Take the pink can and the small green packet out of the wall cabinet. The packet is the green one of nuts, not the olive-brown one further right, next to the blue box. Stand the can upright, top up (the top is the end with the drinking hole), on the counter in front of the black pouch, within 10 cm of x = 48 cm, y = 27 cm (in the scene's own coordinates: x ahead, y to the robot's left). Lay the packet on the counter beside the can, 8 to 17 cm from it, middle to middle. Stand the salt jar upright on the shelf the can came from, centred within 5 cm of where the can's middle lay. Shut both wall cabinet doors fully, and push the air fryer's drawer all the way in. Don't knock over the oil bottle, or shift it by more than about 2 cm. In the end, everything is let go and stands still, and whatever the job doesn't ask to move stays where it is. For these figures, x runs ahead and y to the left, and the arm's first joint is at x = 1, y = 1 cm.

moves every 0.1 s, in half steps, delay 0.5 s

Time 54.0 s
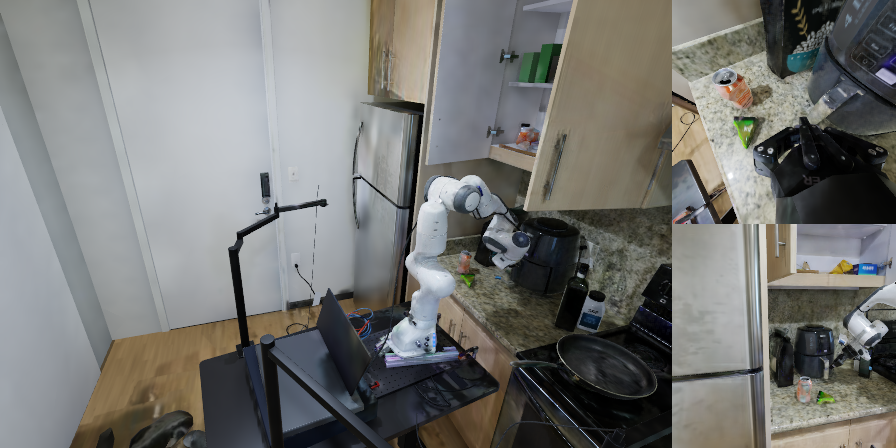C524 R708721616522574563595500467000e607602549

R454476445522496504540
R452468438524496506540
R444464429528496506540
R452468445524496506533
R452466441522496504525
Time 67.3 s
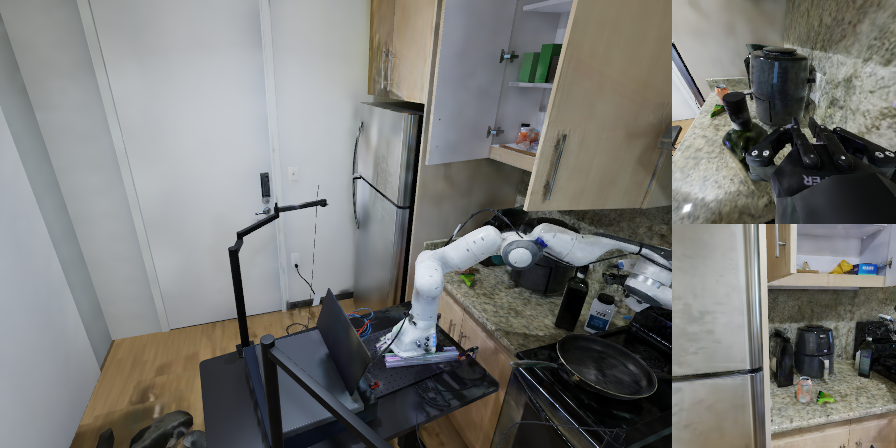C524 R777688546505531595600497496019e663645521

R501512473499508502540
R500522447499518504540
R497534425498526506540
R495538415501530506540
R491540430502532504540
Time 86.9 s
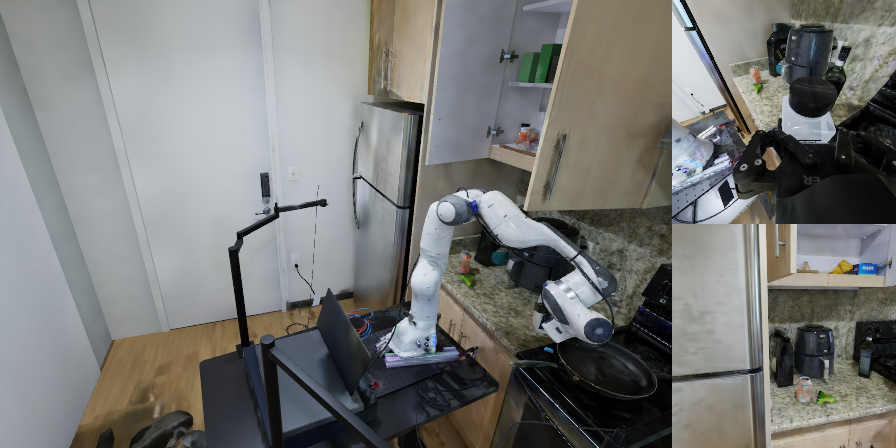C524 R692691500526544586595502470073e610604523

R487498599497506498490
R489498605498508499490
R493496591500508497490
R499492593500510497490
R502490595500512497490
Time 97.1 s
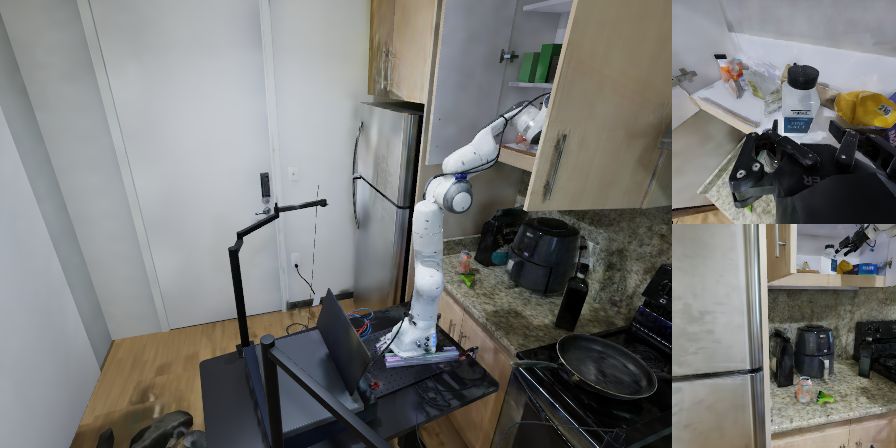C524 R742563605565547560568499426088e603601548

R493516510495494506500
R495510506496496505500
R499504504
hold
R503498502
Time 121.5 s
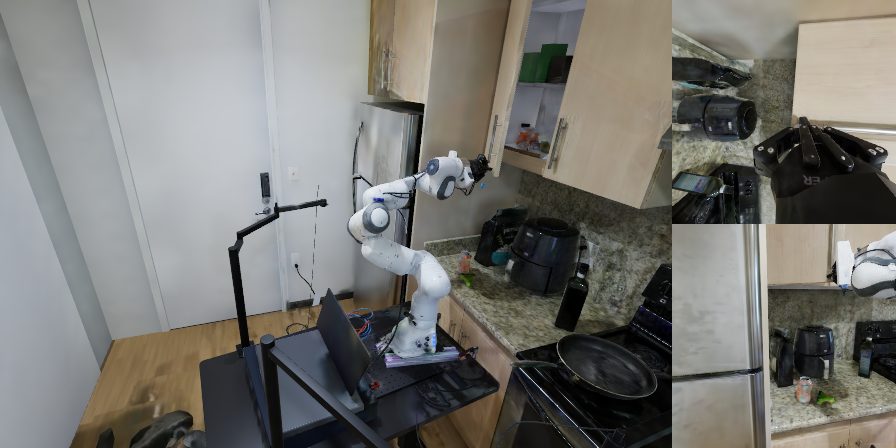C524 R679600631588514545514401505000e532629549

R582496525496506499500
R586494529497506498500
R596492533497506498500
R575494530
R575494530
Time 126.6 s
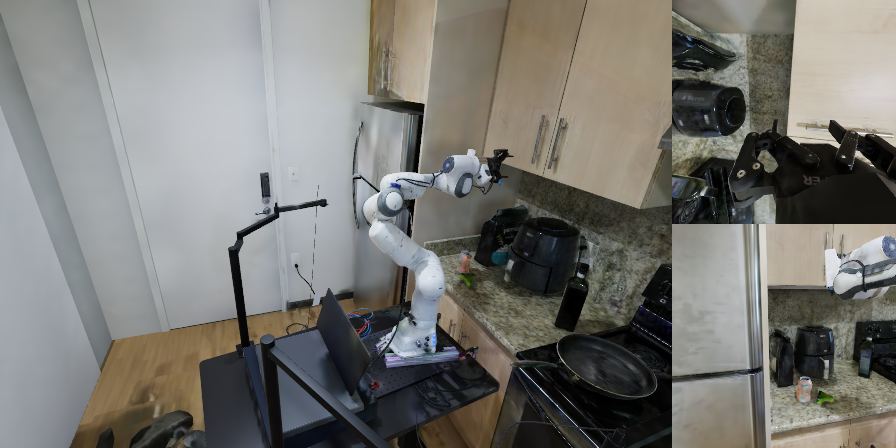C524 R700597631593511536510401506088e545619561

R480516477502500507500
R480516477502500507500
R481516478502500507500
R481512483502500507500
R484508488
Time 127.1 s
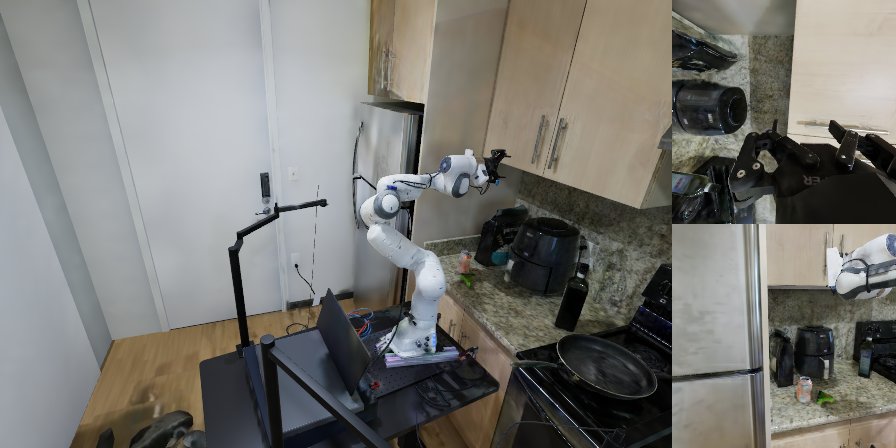C524 R697597630593512535510401506088e542621560

R492504494
hold
R506500499
R507500500
R506498502
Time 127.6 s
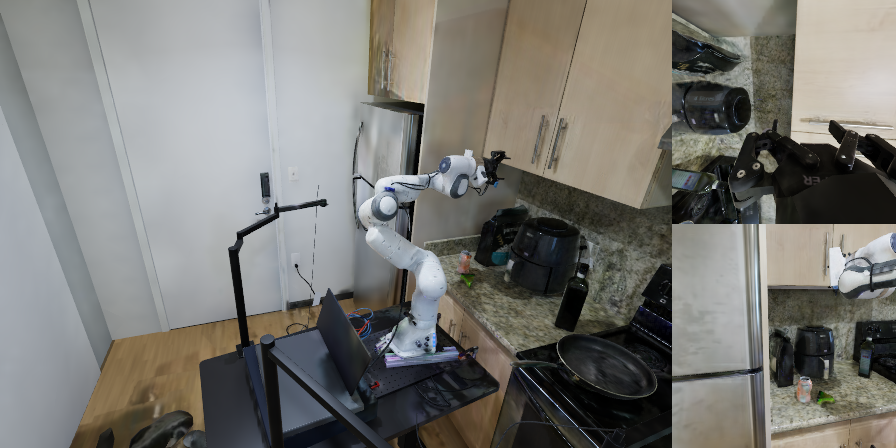C524 R695599628593514535513401504088e540622559

R506498502
R506498502
R506498502
R506498502
R505496504
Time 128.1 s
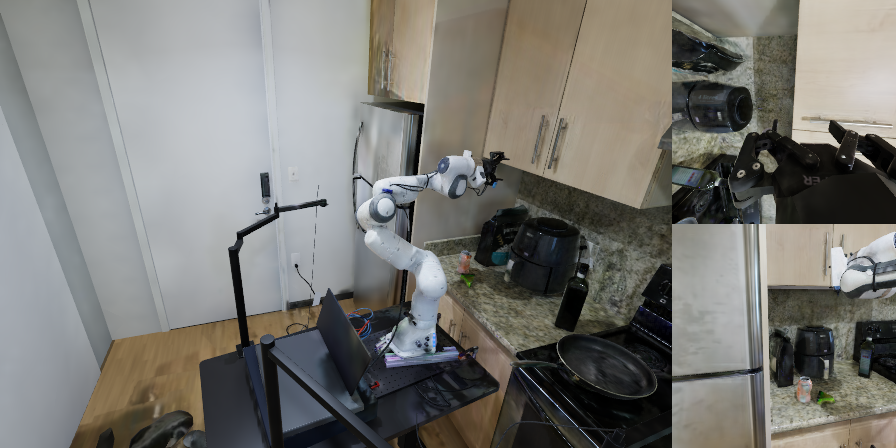C524 R694599627592514535514401505088e539624558

R503496502
R503494502
R503494502
R502494504
R500496503
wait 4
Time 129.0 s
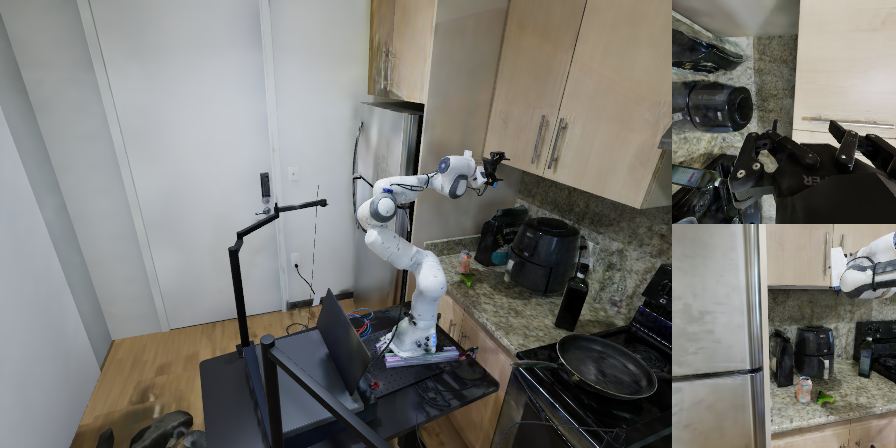C524 R694600627592515535514401505088e539623558

hold
hold
hold
hold
hold
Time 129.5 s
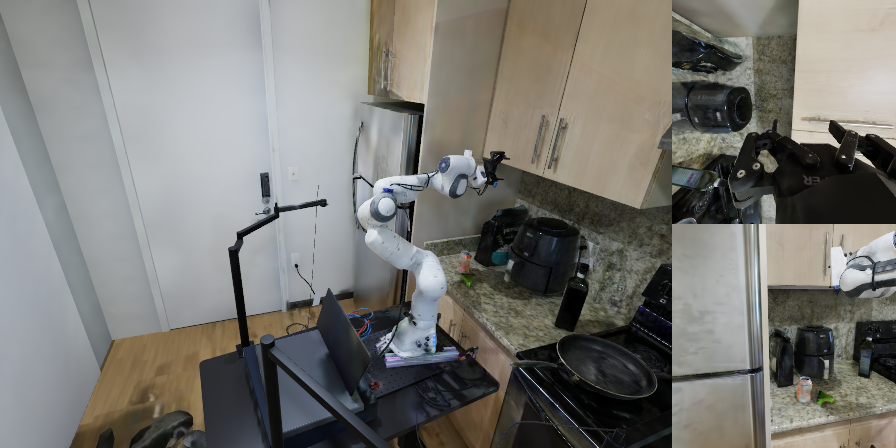C524 R695599627592514535514401505088e539623558

hold
hold
hold
hold
hold
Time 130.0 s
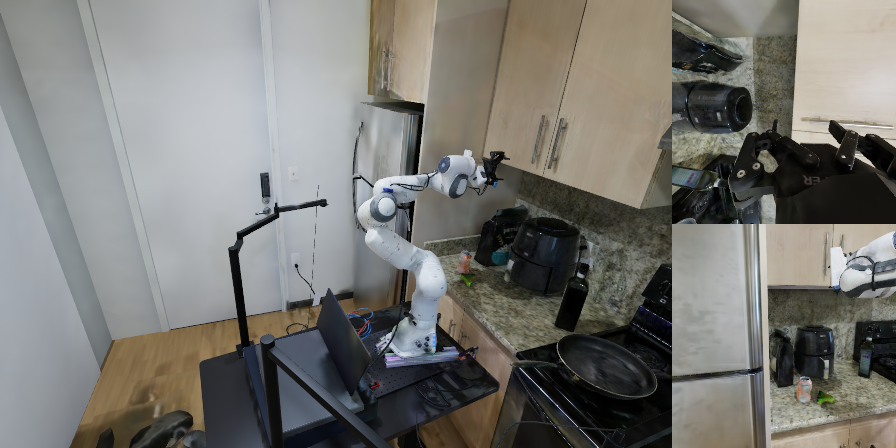C524 R694599628592515536514401505088e539623558

done
